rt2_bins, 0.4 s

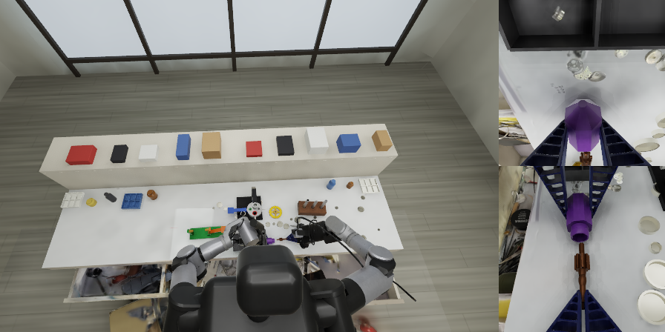R 298 -195 26, -1 76 -65, 100 2 1, 6. L 293 -83 17, 1 -34 -94, 100 3 0, 31. Camera 31 19 1317, 49 -2 -87, -5 -100 0

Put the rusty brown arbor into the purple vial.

0 127 130 123 126 128 131 255 128 128 128 128 128 128 255
